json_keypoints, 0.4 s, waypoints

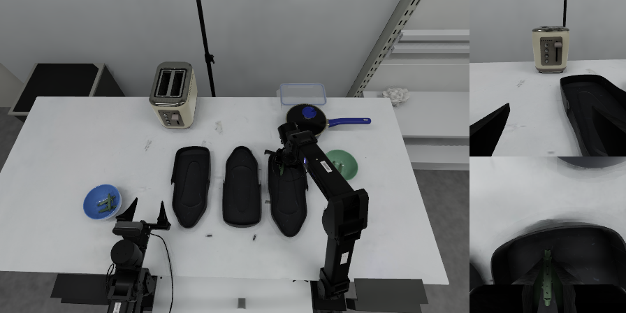R 431 -180 27, 18 6 -98, -24 -96 -10, 9. L 244 290 115, 99 -5 -11, -5 -100 1, 88. Camera 22 -22 914, 44 3 -90, 1 -100 -3
{"right": {"points": [410.0, -186.4, 145.2, 435.0, -165.7, 28.7, 427.9, -193.7, 25.8]}, "left": {"points": [124.7, 296.3, 128.3, 241.0, 236.3, 115.6, 246.6, 343.9, 114.8]}}

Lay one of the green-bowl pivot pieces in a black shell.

{"right": {"points": [409.8, -186.2, 145.2, 437.4, -157.1, 29.7, 425.9, -202.2, 25.0]}}
